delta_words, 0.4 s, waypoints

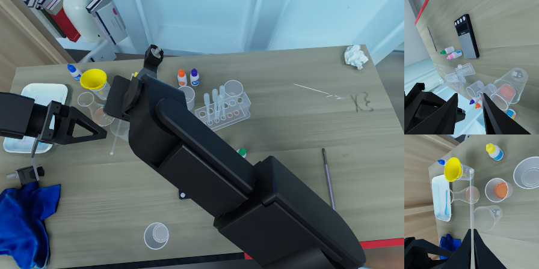R -160 395 204, -56 75 35, 78 62 -7, 3. L -210 397 142, 73 69 0, -67 71 21, 31. Camera 566, 0 94 33, 100 0 0

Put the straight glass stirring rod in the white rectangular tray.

R left 3 down 5 away 2 tipleft 1 close 3 L right 0 tipaway 0 open 1
